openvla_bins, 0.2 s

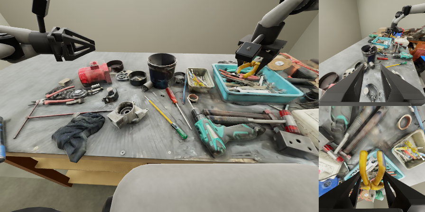R 303 -127 414, 10 67 74, -65 -52 55, 51. L -216 -192 384, 91 -14 38, 38 67 -65, 39. Base. Camera 365, 0 -70 -71

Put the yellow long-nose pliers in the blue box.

137 125 134 129 146 150 27 128 128 128 128 128 128 112 128 128 128
